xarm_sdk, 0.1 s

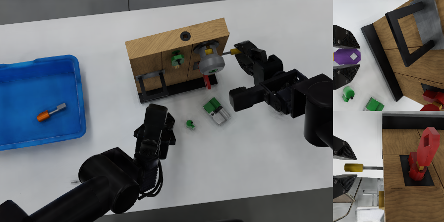R 609 -207 121, 73 27 -62, 63 9 77, 27. L 464 26 60, 62 -21 -76, -32 -95 0, 29. Camera 233 38 1178, 22 -2 -98, -11 -99 0
right.set_servo_cartesian([608.8, -206.6, 121.2, 128.9, -6.3, 105.5])
right.set_gripper_position(222)
left.set_servo_cartesian([464.1, 26.3, 59.9, -179.8, -40.6, -19.0])
left.set_gripper_position(240)

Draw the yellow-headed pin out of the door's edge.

right.set_servo_cartesian([587.8, -208.8, 141.1, 128.7, -7.2, 105.5])
right.set_gripper_position(280)
left.set_servo_cartesian([446.8, 16.1, 59.7, -179.6, -39.9, -26.5])
left.set_gripper_position(0)
